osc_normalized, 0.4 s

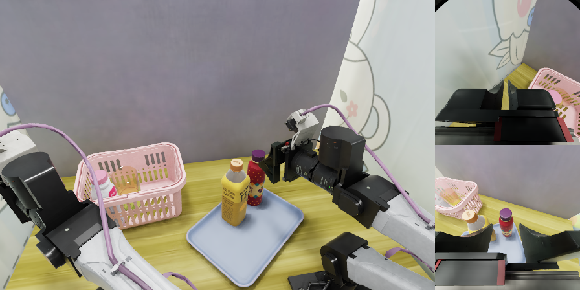R 242 -134 208, 91 37 -18, 38 -93 -1, 65. L 187 408 250, 72 68 -11, 69 -73 0, 10. Camera -237 92 635, 79 -14 -60, -18 -98 0

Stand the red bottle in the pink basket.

[0.105, 0.035, -0.043, 0.000, 0.000, 0.000, -0.46, 0.000, 0.000, 0.000, 0.000, 0.000, 0.000, 0.78]
